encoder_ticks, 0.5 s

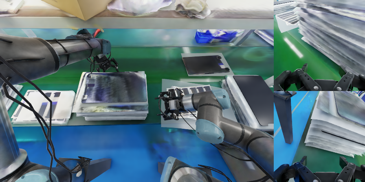R joints 69 -98 148 -133 -49 50, 363 -115 74, 16 64 -75, 93 16 33, 87. L joints 81 -49 81 -94 -128 -45, 588 180 47, -46 -55 -70, -73 69 -6, 87. Camera 130 -8 654, 49 2 -87, 6 -100 1
2832,936,3728,533,1489,2616,87,2968,1487,2971,977,594,1541,87

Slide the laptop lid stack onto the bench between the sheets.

2826,930,3724,546,1487,2608,88,2969,1490,2965,980,594,1542,87
